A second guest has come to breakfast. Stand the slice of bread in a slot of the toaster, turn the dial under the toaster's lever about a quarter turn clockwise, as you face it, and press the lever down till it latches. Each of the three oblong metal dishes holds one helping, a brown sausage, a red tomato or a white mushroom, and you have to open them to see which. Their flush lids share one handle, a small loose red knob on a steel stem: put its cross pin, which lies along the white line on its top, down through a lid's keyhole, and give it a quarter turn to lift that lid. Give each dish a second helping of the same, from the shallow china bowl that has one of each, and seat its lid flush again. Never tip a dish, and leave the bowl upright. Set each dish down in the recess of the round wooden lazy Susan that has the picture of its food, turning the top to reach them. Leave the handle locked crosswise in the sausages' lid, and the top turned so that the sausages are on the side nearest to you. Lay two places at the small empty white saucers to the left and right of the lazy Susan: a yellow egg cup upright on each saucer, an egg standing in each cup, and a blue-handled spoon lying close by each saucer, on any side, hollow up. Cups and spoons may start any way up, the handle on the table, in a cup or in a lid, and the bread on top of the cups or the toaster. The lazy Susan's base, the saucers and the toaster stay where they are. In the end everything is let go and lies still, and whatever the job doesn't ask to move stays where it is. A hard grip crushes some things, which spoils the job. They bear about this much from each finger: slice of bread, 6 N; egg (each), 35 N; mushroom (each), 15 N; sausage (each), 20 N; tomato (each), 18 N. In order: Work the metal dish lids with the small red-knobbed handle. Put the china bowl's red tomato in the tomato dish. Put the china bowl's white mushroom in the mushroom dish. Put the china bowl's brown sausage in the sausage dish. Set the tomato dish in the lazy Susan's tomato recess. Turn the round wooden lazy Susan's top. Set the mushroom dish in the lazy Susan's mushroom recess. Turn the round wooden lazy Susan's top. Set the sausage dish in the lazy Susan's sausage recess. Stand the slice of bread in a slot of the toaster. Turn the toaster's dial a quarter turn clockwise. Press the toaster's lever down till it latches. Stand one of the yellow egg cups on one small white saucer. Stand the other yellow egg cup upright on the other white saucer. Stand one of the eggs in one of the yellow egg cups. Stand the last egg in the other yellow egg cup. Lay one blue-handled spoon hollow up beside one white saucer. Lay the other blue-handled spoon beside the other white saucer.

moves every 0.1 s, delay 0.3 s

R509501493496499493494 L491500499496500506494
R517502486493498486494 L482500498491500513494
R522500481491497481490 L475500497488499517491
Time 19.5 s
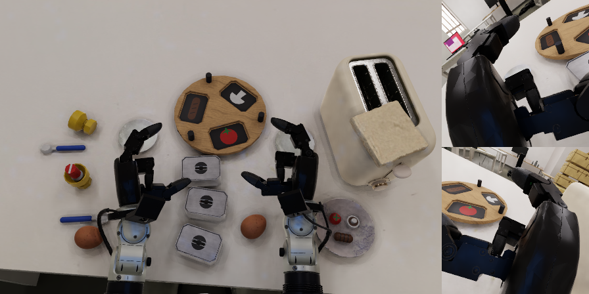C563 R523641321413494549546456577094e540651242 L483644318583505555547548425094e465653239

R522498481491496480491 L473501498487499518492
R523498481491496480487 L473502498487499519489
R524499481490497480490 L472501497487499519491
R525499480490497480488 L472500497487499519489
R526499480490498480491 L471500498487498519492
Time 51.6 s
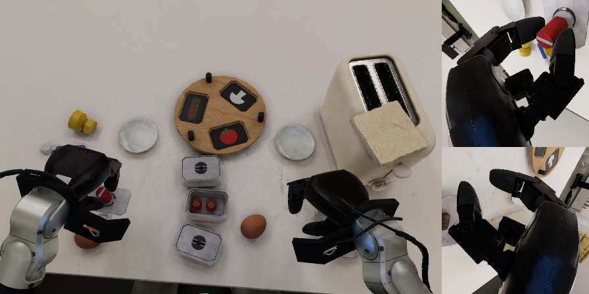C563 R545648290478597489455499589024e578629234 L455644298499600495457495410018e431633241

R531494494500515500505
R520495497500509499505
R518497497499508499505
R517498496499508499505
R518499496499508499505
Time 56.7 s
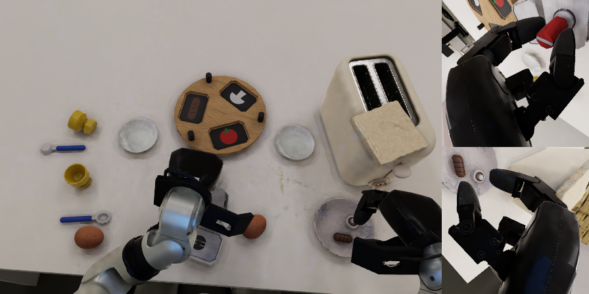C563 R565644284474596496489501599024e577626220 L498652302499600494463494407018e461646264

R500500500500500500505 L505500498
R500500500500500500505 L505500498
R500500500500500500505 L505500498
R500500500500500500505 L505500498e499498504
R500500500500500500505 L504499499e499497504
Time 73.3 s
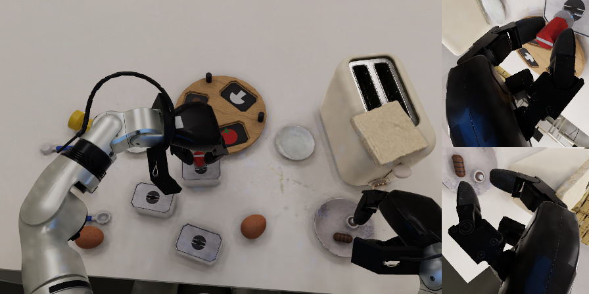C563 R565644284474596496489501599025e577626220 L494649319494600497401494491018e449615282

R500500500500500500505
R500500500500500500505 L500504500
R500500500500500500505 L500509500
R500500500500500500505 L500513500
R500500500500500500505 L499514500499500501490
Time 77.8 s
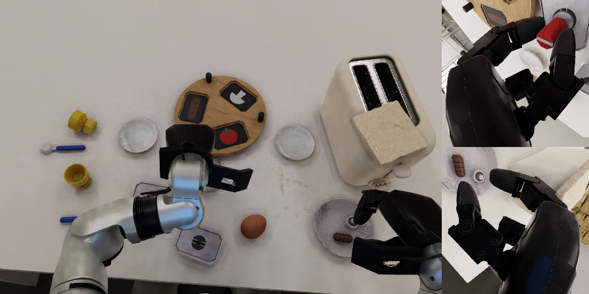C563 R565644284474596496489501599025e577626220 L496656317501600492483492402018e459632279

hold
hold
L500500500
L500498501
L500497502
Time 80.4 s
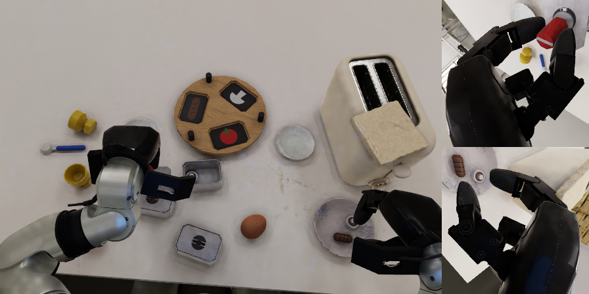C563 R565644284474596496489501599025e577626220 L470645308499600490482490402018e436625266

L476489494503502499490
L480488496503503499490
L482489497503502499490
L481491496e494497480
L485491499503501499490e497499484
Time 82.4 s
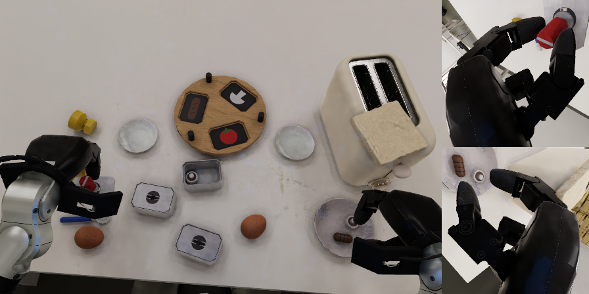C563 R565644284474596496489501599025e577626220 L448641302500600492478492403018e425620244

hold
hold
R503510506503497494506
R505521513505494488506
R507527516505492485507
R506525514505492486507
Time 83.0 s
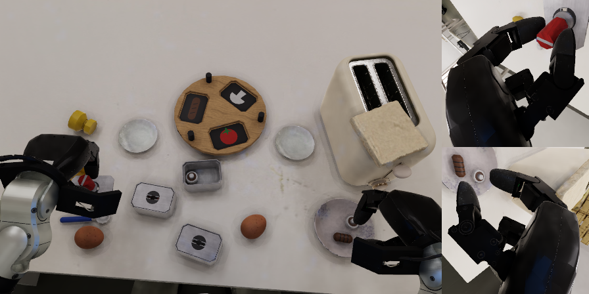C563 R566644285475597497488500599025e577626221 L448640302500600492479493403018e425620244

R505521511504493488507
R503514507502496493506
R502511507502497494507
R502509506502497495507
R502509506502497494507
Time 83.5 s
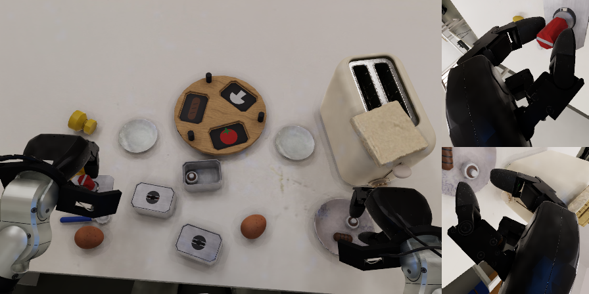C563 R568653290494600502478497597027e577627223 L448640302500600493479493403018e425620244

R502508505502497495506
R502507506502497495506
R502507506502497495505
R501507505502498496505
R501505504502498497505
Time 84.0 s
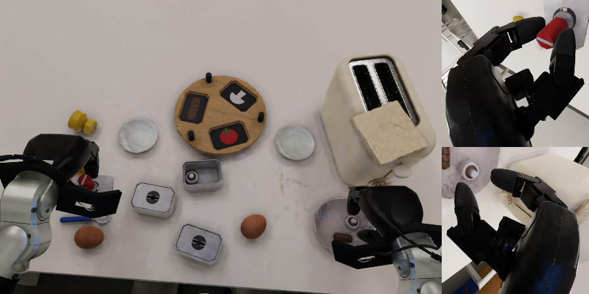C563 R569657292501600504474497597029e577628224 L448640302500600493479493403018e425620244

R500502503501499498505
R500500502501499499505
R499500501501500500505
R499499501500500500505
R499499501500500500505
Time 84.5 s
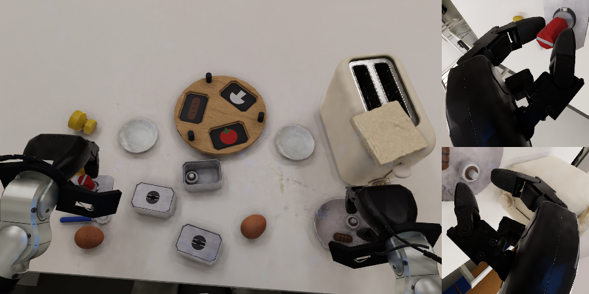C563 R570659294506600505471497596029e577628225 L448640302500600493479493403018e425620244

R499500501500500500505
R499499501500500500505
R500499501500500500505
R500499500500500500505
R500500500500499500505
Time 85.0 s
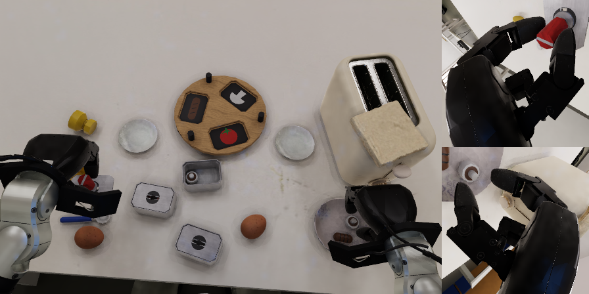C563 R570659294506600505471497596029e577628225 L448640302500600493479493403018e425620244

R500500500500499500505
R500507501500500500505
R501515502501500500505
R501519502500500500505
R502519501500500500505
R501516500500500500505
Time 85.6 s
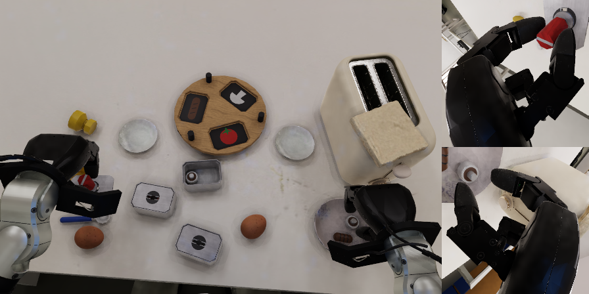C563 R569661294506600506471496596029e577629226 L448640302500600493479493403018e425620244

R501515500500500500505
R500510500499500500495
R500505500499500500495
R500502500500500500491
R500501500500500500491
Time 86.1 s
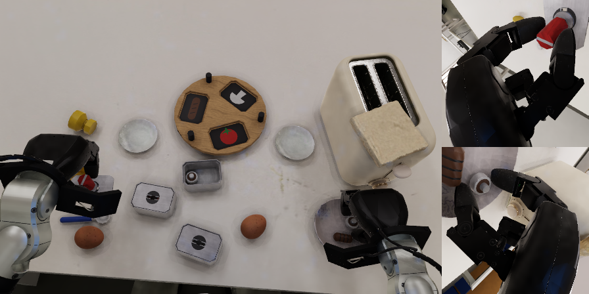C563 R570667295506600506471496596029e576631226 L448640302500600493479493403018e425620244

R500501500500500500491
R500501499500500500491
R500501499500500500491
R500501500500500500491
R500501500500500500495
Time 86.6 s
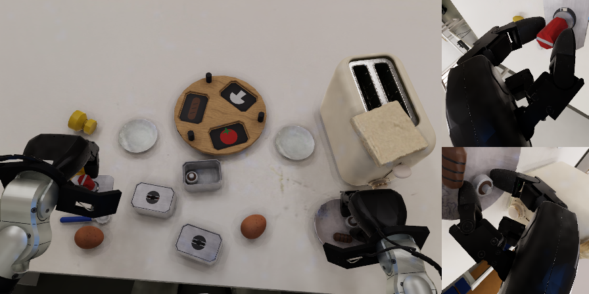C563 R570667295506600506471496596023e576631226 L448640302500600493479493403018e425620244

R500501499499500500495
R500499500499500500495
R500497501499500500505
R500492501
R500488502
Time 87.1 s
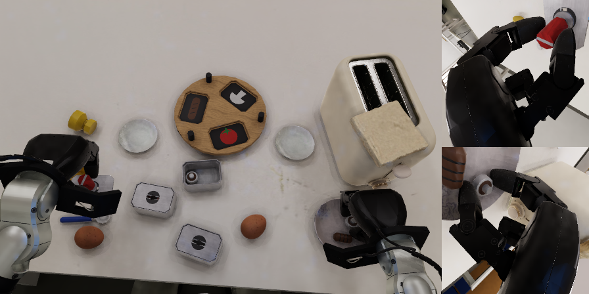C563 R570667295506600506471496596023e576631226 L448640302500600493479493403018e425620244

R499478501
R499471499
R499478499
R499488501
R500495501
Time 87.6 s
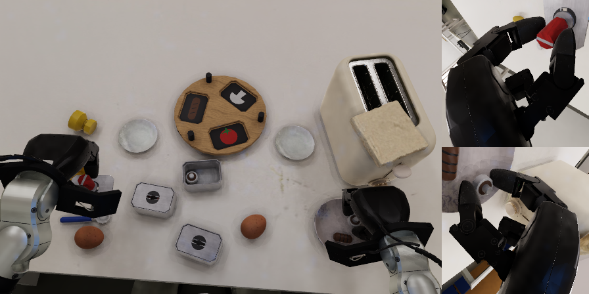C563 R570664294506600504471498596023e576630227 L448640302500600493479493403018e425620244

R500496501
R500496501
R500497501
R500498501
hold
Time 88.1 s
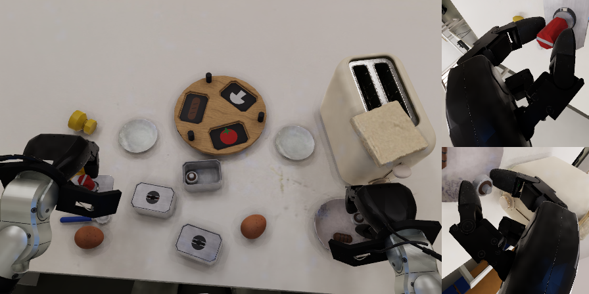C563 R570660294506600505471497596023e577628226 L448640302500600493479493403018e425620244

hold
R485499504500494499500
R471499508500487499500
R467500508500486499500
R466503506498485498500
R462503507498484498500
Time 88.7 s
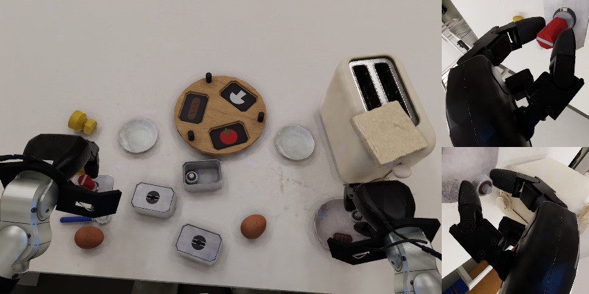C563 R568658296505600506467496594023e577628228 L448640302500600493479493403018e425620244

R465502507498485498500
R465504505498484498500
R463504506498483498500
R465504506498484498500
R466505506497485498500
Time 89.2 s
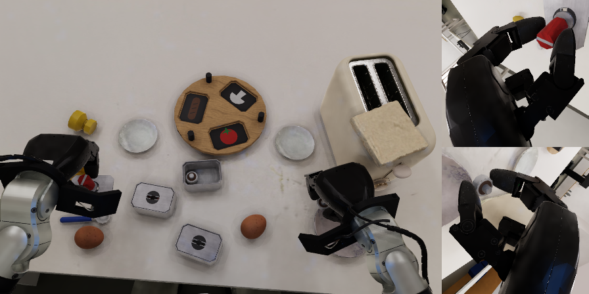C563 R551657301506600507446497584023e576631238 L448640302500600493479493403018e425620244

R464505507497484497500
R467503507498485498500
R467504506498485497500
R464504507498484497500
R466503507499485497500
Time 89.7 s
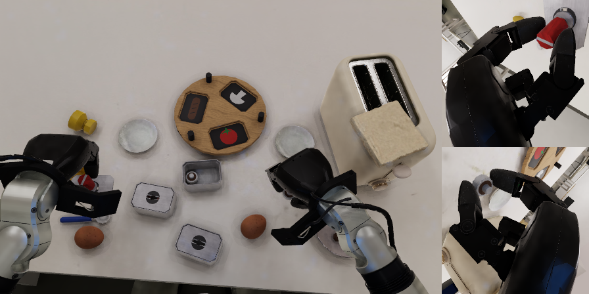C563 R535657306505600508427498568023e572634250 L448640302500600493479493403018e425620244

R466504507498484497500
R464504508498483497500
R466503508498484498500
R466503507498484498500
R463502507498483498500
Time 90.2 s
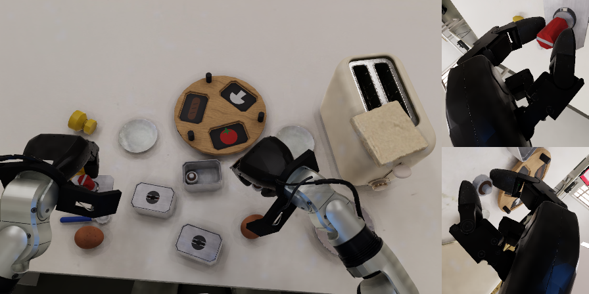C563 R521657310506599508414501552023e566634260 L448640302500600493479493403018e425620244

R465501507499485498500
R466502507499485498500
R464501508499483498500
R466501508499484498500
R481508503498490498500
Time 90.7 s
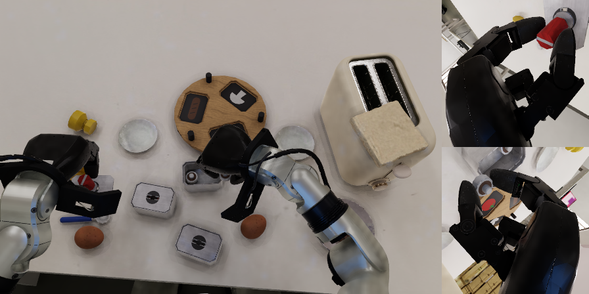C563 R506657315506599508405504531023e556631272 L448640302500600493479493403018e425620244

R496515500498497498500
R499514499
R497511499
R496508500
R496508500
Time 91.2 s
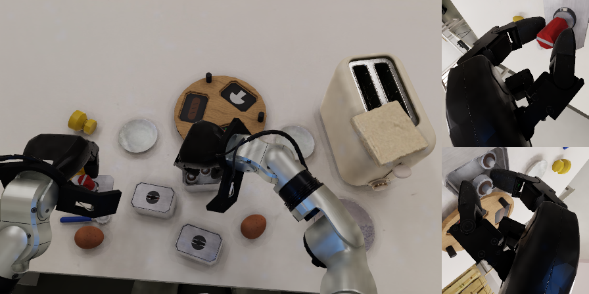C563 R497660317507600507402505517023e547627278 L448640302500600493479493403018e425620244

R496505499501498500515
R496502499501498500515
R496499499501498500509
R496498499501498499507
R496498499501498499506
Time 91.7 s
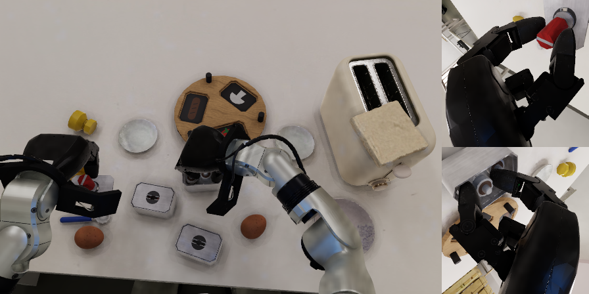C563 R497664317507600507402505517023e546628278 L448640302500600493479493403018e425620244

R496498499501498499506
R497498500501498500506
R497489500501499500506
R496481500500499500505
R499475498499501501505
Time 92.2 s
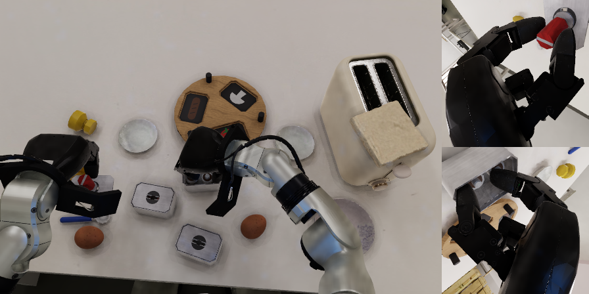C563 R497664317507599508401506516026e546628278 L448640302500600493479493403018e425620244

R503472497499504502505
R512475493499508504505
R519479489498511505505
R527484486497515506505
R530486484497518506505
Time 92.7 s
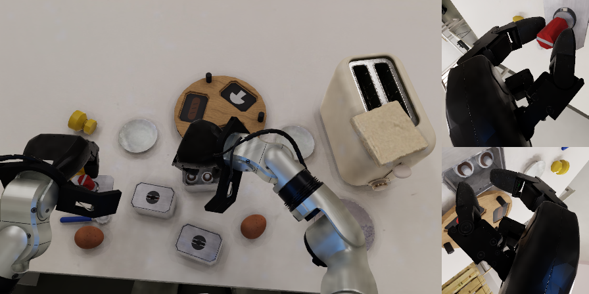C563 R498656316508599507402507517026e548627277 L448640302500600493479493403018e425620244

R520490489499513505505
R521489490499513505505
R529491490498516505505
R523494490498513504505
R523492490499514505505
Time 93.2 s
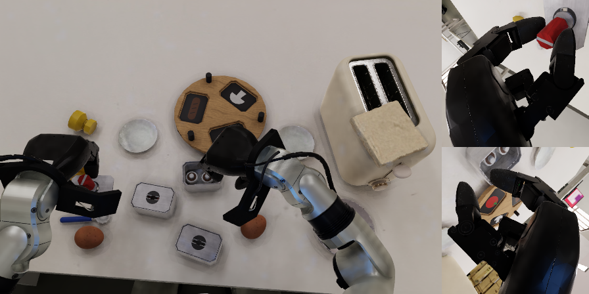C563 R509652310504600502408503538026e559632269 L448640302500600493479493403018e425620244

R529492489498517505505
R525495490498514504505
R524492490499514504505
R530493489498516504505
R525495490498513503505
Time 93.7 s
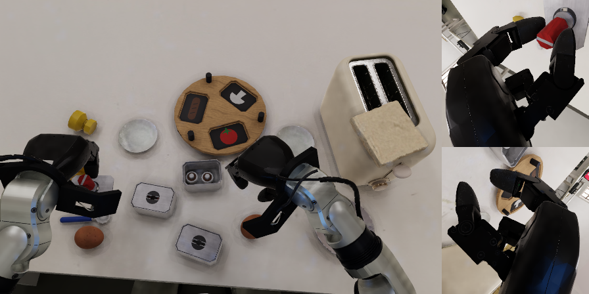C563 R522650304497600498420499560026e567635258 L448640302500600493479493403018e425620244

R525494490498514504505e508502477
R530494488498517504505
R526496490498514503505
R527494491499514503505
R532494488497516504505
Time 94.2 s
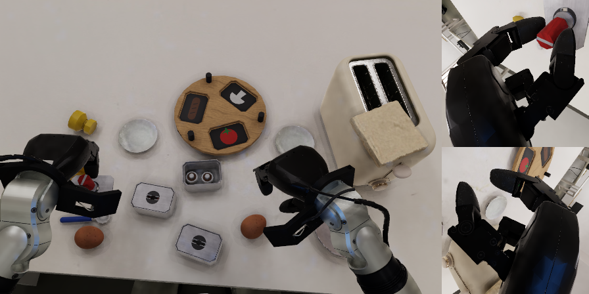C563 R534648299490599495435498576026e572635248 L448640302500600493479493403018e425620244

R527497489497513502505
R527494490498514503505
R531495488498517503505
R526497489497514502505
R526495491498513502505
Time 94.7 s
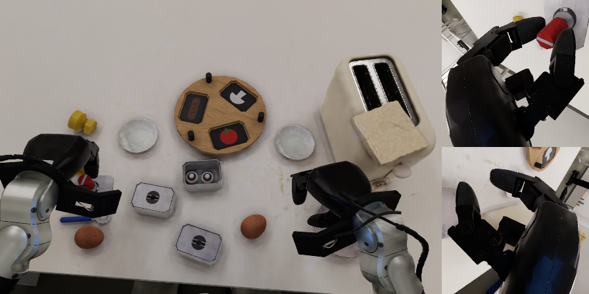C563 R545646294484599495451497587026e574635237 L448640302500600493479493403018e425620244

R526496490498513502505
R527498488497513502505
R518498492498509501505
R515498494498507501505
R515500493497507501505
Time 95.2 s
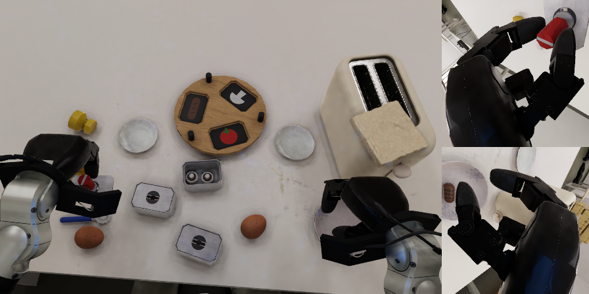C563 R556645289478597496472498596026e574634229 L448640302500600493479493403018e425620244

R515501492497508501505
R514502493497507501505
R512502494497506500505
R511502494497505500505
R511502494497506500505
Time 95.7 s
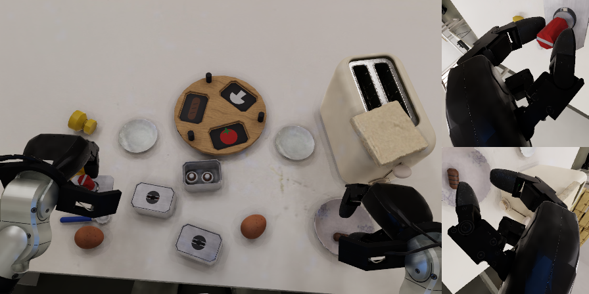C563 R561643287475597497480498598026e574633225 L448640302500600493479493403018e425620244

R512502494497506501505
R509502495497505501505
R506503496498503500505
R504503496498502499505
R504504496498501499505
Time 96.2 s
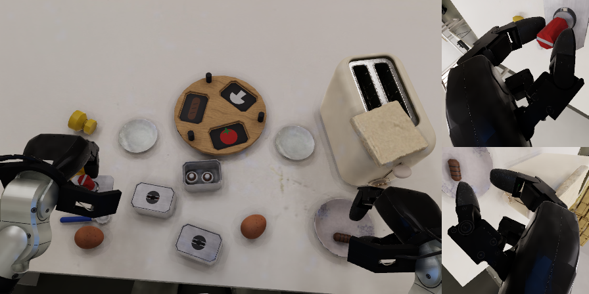C563 R564643286474597498486498599026e573633224 L448640302500600493479493403018e425620244

R504503497498501499505
R503503497498501499505
R503502498498501499505
R502502499499501500505
R501501499499500500505
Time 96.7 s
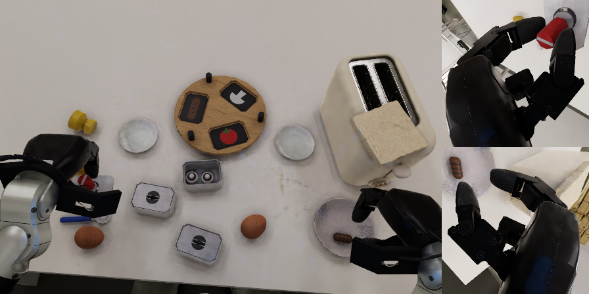C563 R565643285474596497488499599027e573633223 L448640302500600493479493403018e425620244

R501501499500500500505
R500500500500500500505
R500500500500500500505
R500500500500500500505
R500500500500500500505
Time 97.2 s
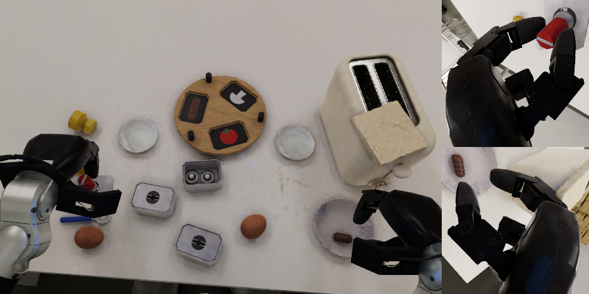C563 R565644284474596496488500599027e573633222 L448640302500600493479493403018e425620245

R500500500500500500505 L514502505
R500500500500500500505 L528504510
R500500500500500500505 L534506510500499500490
R500500500500500500505 L535511508
R500500500500500500505 L536511508
R500500500500500500505 L534510509499498501490
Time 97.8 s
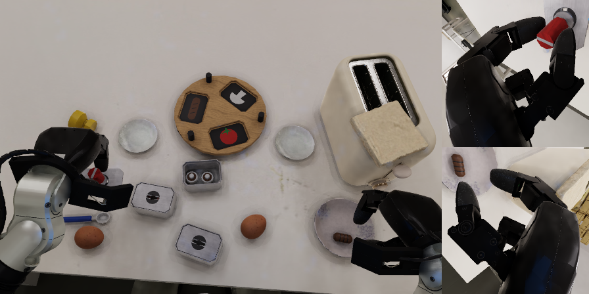C563 R565644284474596496488500599027e573633222 L454639305500600495478495402018e427621250

R500500500500500500505 L534510509
R499500500500500500505 L534510510499497501490
R500500500500500500505 L533508510
R500500500500500500505 L532509510
R499500500500500500505 L535508511500498501490
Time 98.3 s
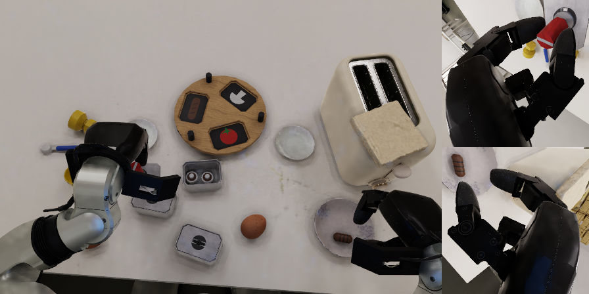C563 R565644284474596496488500599027e573633222 L470641309501600494480495402018e435624266

R499500500500500500505 L534506512
R499500500500500500505 L533505512501497501490
R499500500500499500505 L530505511
R500500500500499500505 L528504510
R500500500500500500505 L521503508
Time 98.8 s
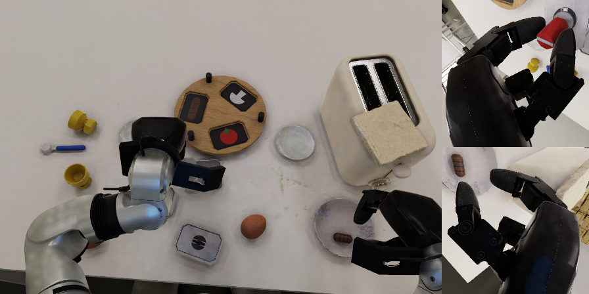C563 R566644284474596497489501599027e573633222 L486644314502600493482494402018e449626278

R500500500500500500505 L513507505
R500500500500500500505 L506511503e509512496
R500500500500500500505 L504511501e506513494
R500500500500500500505 L504508501
R500500500500500500505 L504504502
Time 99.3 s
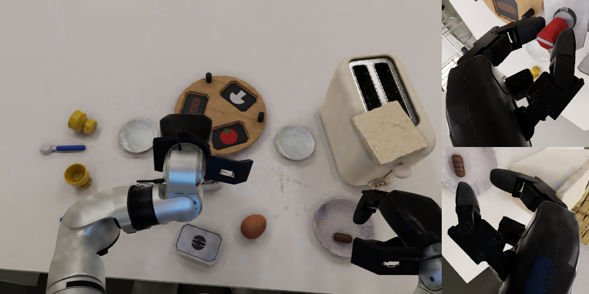C563 R565644284474596496488500599027e573633222 L495647316501600492485493401018e458627281

R500500500500500500505 L504505501
R500500500500500500505 L505503501
R500500500500500500505 L505504500
R500500500500500500505 L505505500
R500500500500500500505 L505504499
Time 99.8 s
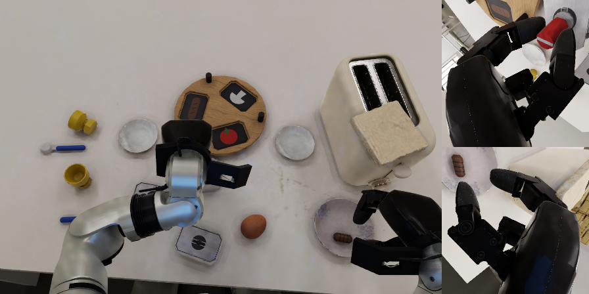C563 R565644284474596496488500599027e573633222 L495652317501600493486493401018e459631279

R500500500500500500505 L505501500
R500500500500500500505 L505499500
R500500500500500500505 L505499499
R500500500500500500505 L506499499
R500500500500500500505 L506498499
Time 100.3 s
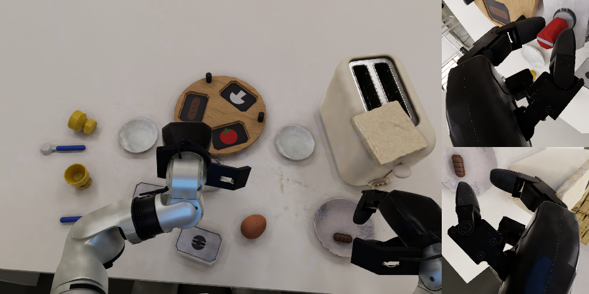C563 R565644284474596496488500599027e573633222 L494654317500600494486494401018e459633278

R500500500500500500505 L504499499
R500500500500500500505 L502499500
R500500500500500500505 L502499500
R500500500500500500505 L501499500
R500500500500500500505
